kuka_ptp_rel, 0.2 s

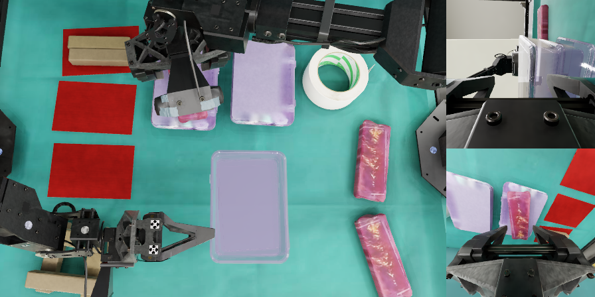R joints -14 42 -34 0 82 -116, 127 64 89, 0 1 -100, -21 98 1, 65. L joints -33 15 47 -37 -58 105, -146 24 133, -1 -99 -14, -1 14 -99, 64. Camera -134 10 680, 21 -3 -98, 0 -100 3

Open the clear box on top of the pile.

R: PTP_REL {A1 0.07, A2 0.35, A3 1.00, A4 0.00, A5 -1.31, A6 0.12}
L: PTP_REL {A1 -0.07, A2 -1.04, A3 -0.46, A4 -0.72, A5 1.17, A6 1.16}
L: GRIP(64.7)
